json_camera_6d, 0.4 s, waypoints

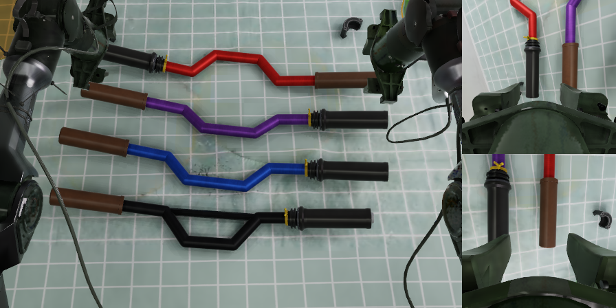R 235 -139 865, -11 15 98, 4 -99 15, 59. L -216 -173 888, 9 1 100, -20 98 0, 59. Camera 858, 1 -43 -90
{"right": {"position": [0.235, -0.139, 0.865], "rotation": [-0.993, -0.053, -0.102, 0.037, -0.988, 0.152], "gripper": 0.059}, "left": {"position": [-0.216, -0.173, 0.888], "rotation": [0.976, 0.200, -0.089, -0.200, 0.980, 0.004], "gripper": 0.059}}

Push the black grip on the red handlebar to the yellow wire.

{"right": {"position": [0.245, -0.139, 0.865], "rotation": [-0.993, -0.068, -0.096, 0.052, -0.986, 0.161], "gripper": 0.060}, "left": {"position": [-0.218, -0.170, 0.886], "rotation": [0.976, 0.197, -0.096, -0.198, 0.980, -0.004], "gripper": 0.060}}
